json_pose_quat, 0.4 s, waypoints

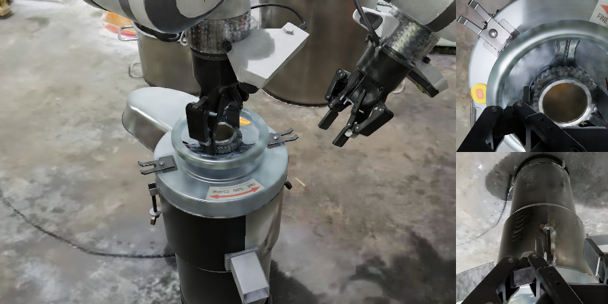R 467 -229 -60, -13 52 -84, -97 -26 -1, 48. L 421 -32 -21, -2 -1 -100, -82 58 1, 71. Camera -130 -3 428, 75 -5 -66, -8 -100 -1
{"right": {"position": [0.467, -0.229, -0.060], "rotation": [0.175, -0.763, 0.583, 0.219], "gripper": 0.048}, "left": {"position": [0.421, -0.032, -0.021], "rotation": [0.010, 0.461, -0.888, -0.001], "gripper": 0.071}}

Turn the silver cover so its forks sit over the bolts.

{"right": {"position": [0.470, -0.221, -0.066], "rotation": [0.185, -0.752, 0.589, 0.232]}, "left": {"position": [0.423, -0.032, -0.035], "rotation": [0.004, 0.459, -0.889, 0.001], "gripper": 0.031}}
